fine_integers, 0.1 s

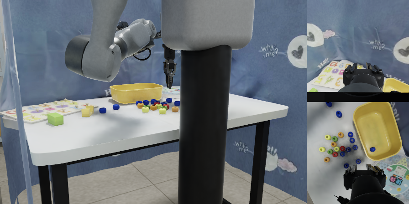R 451 -184 74, 1 0 -100, 94 -34 1, 41. L 528 152 183, 81 45 -38, 51 -86 6, 39. Camera -556 464 268, 85 -48 -22, -49 -87 0
45135,-18389,7435,25627,18009,178,4062,52797,15225,18328,-23276,-6847,-15791,3918

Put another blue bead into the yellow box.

43930,-18046,4837,25718,18083,42,4134,52118,16885,19337,-22578,-7206,-15864,3962
